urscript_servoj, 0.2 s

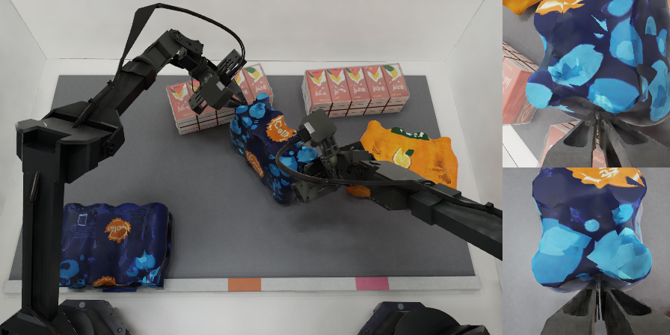R joints 23 -2 48 21 15 -30, 321 -127 152, 41 31 -86, 57 -82 -2, 0. L joints -16 46 -24 -46 71 153, 490 9 138, -13 -67 -73, -50 68 -54, 0. Camera 5 -2 852, 42 -1 -91, 0 -100 1
servoj([0.3946, -0.0410, 0.8345, 0.3643, 0.2613, -0.5181]) # right
rq_move(255) # right
servoj([-0.2831, 0.8084, -0.4242, -0.8097, 1.2405, 2.6786]) # left
rq_move(255) # left

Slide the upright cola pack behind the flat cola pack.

servoj([0.4768, -0.0296, 0.8048, 0.3065, 0.2502, -0.4553]) # right
servoj([-0.3373, 0.7207, -0.2920, -0.7871, 1.2554, 2.6687]) # left
